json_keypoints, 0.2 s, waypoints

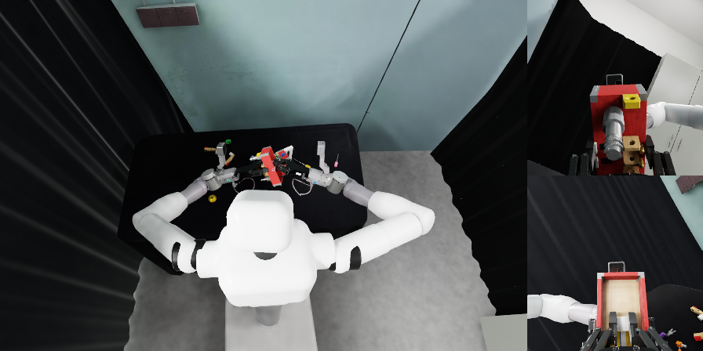R 399 -43 309, 27 95 16, 88 -18 -44, 13. L 396 -7 288, 2 -91 41, -87 18 45, 60. Camera -193 4 1278, 48 0 -88, 0 -100 0
{"right": {"points": [367.1, -157.3, 290.4, 384.9, -40.3, 316.3, 414.1, -46.2, 301.7]}, "left": {"points": [392.8, 102.2, 239.1, 360.7, 0.1, 306.5, 430.5, -14.5, 270.1]}}

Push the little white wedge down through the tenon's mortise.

{"right": {"points": [364.5, -156.0, 289.5, 388.6, -40.0, 311.3, 406.0, -43.6, 302.1]}, "left": {"points": [392.8, 102.3, 239.3, 378.8, -3.6, 297.3, 412.5, -10.6, 279.6]}}
